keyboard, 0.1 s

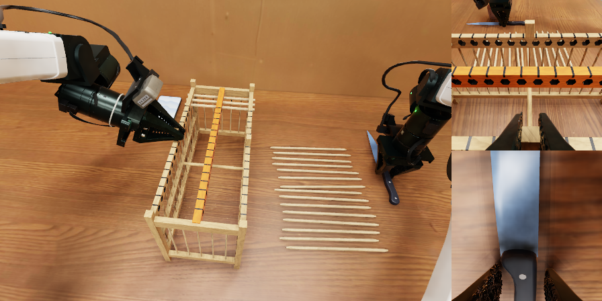R 411 508 380, -1 100 -2, 99 1 -11, 31. L -87 336 336, 91 40 -10, -11 0 -99, 12. Camera 523, 1 75 66, 100 -2 0

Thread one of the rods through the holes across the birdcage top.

R> r4 w1 x1 L> x12
